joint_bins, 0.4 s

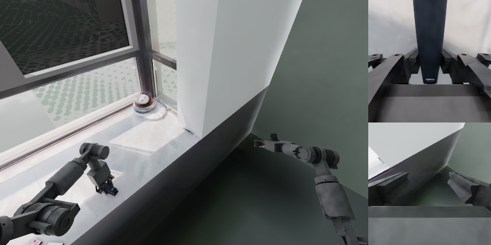R joints 108 -83 -65 -81 13 52 -10, 752 -455 237, 76 0 -65, 2 -100 3, 74. L joints 52 97 -104 -42 6 79 -79, 579 414 20, -2 0 -100, 92 -39 -1, 32. Torso joints 117. Base. Camera 104 -2 970, 74 -1 -68, 0 -100 1

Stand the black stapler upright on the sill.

128 128 128 128 128 128 128 255 128 128 128 129 128 127 126 189 128 128 128 128
